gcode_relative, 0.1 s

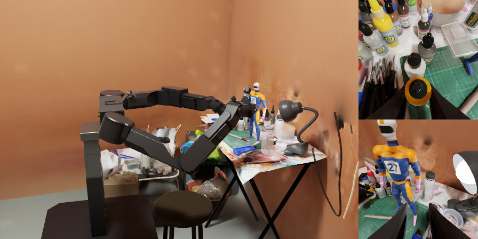R 779 -169 218, 78 58 -23, 60 -80 1, 30. L 788 101 65, 76 -9 -64, -12 -99 -1, 30. Base. Camera 87 -1721 771, 19 92 -34, 98 -21 0

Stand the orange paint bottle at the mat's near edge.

T1 G91 G1 X0.0 Y0.0 Z0.0 A0.0 B0.0 C0.0 S31.9
T2 G91 G1 X0.0 Y0.0 Z0.0 A0.0 B0.0 C0.0 S18.2
